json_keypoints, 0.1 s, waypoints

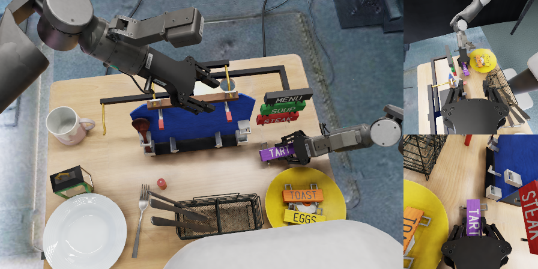R 346 -208 54, 13 78 -62, 93 12 34, 30. L 370 -9 384, -24 -77 -60, -96 29 1, 43. Camera 96 43 912, 36 -5 -93, -13 -99 0
{"right": {"points": [331.1, -301.5, 127.9, 323.3, -211.1, 45.5, 369.6, -205.2, 62.6]}, "left": {"points": [398.5, 83.1, 455.9, 339.6, 0.2, 384.8, 399.6, -18.0, 384.1]}}

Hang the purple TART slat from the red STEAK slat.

{"right": {"points": [309.4, -305.8, 132.8, 340.0, -213.4, 62.0, 355.7, -211.4, 74.1]}, "left": {"points": [398.8, 82.9, 456.6, 339.7, 0.3, 385.2, 400.5, -18.2, 384.6]}}
